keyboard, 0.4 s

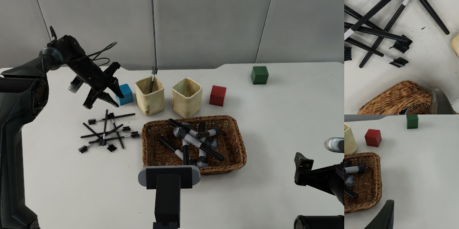R 310 546 357, 2 51 86, 100 5 -5, 101. L -171 710 688, 50 87 1, 47 -28 83, 26. Camera 834, 0 75 66, 100 0 0

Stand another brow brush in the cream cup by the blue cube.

L> a12 f12 s20 i5 e13 j8 x1
